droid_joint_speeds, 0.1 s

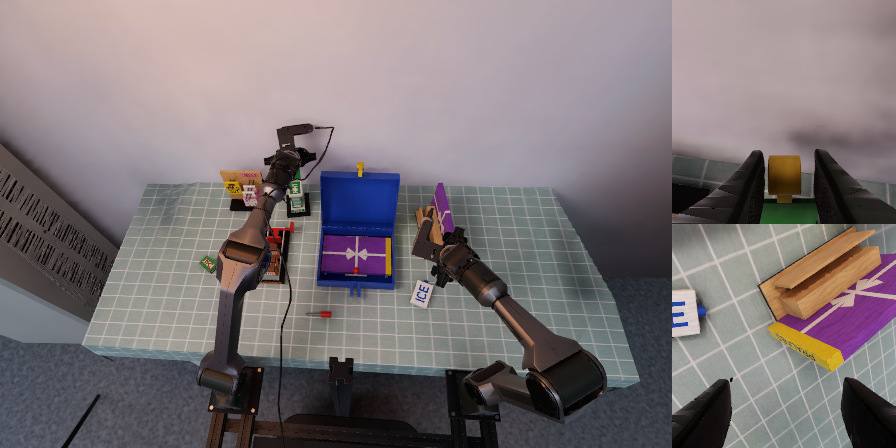R joints 26 74 -51 -26 51 -29, 291 -228 185, 47 -15 -87, 81 -32 49, 58. L joints -14 134 -125 19 44 -32, 613 186 183, 71 8 -70, 12 -99 1, 24. Camera -126 20 1053, 50 3 -86, 2 -100 -2

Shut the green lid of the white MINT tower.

[0.00, 0.00, 0.00, 0.00, 0.00, 0.00, 0.41, 0.00, 0.02, -0.04, 0.01, 0.04, 0.03, 0.84]
